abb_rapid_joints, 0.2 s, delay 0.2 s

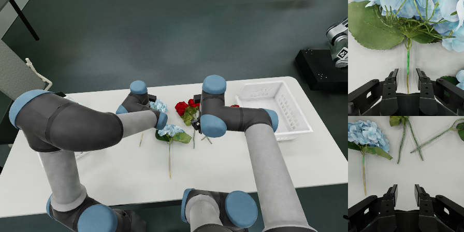R joints -191 -114 128 -104 -90 -15, 327 -181 228, 0 -1 -100, 6 -100 1, 30. L joints -210 -67 115 -138 -90 -6, 527 102 34, 0 0 -100, -40 -92 0, 30. Camera -99 -19 976, 57 -4 -82, -9 -100 -2
T_ROB_R: MoveAbsJ [-191.4,-114.5,128.0,-103.9,-90.2,-14.8], vmax, fine, tool0;
T_ROB_R: g_MoveTo 30.0;
T_ROB_L: MoveAbsJ [-209.8,-66.8,114.6,-137.7,-89.9,-6.5], vmax, fine, tool0;
T_ROB_L: g_MoveTo 29.8;

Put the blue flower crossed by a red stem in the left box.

T_ROB_R: g_MoveTo 30.1;
T_ROB_L: MoveAbsJ [-209.8,-66.7,114.6,-137.8,-89.9,-6.5], vmax, fine, tool0;
T_ROB_L: g_MoveTo 0.0;
